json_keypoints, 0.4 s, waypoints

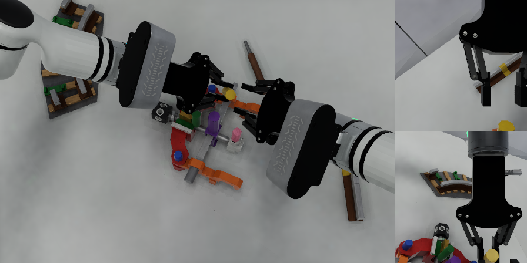R 379 -59 202, 58 54 -61, 81 -30 51, 29. L 415 -26 161, 9 -78 -62, -81 30 -50, 14. Camera 110 14 790, 35 0 -93, 0 -100 0
{"right": {"points": [310.0, -124.3, 275.0, 359.6, -51.9, 189.5, 399.3, -66.4, 214.3]}, "left": {"points": [404.7, 68.0, 235.0, 401.4, -20.6, 152.4, 429.4, -31.0, 169.5]}}

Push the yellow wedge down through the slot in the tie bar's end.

{"right": {"points": [330.7, -102.1, 253.1, 380.2, -29.2, 168.1, 419.5, -43.7, 192.3]}, "left": {"points": [404.5, 68.1, 234.9, 407.2, -22.8, 155.9, 423.5, -28.8, 165.9]}}
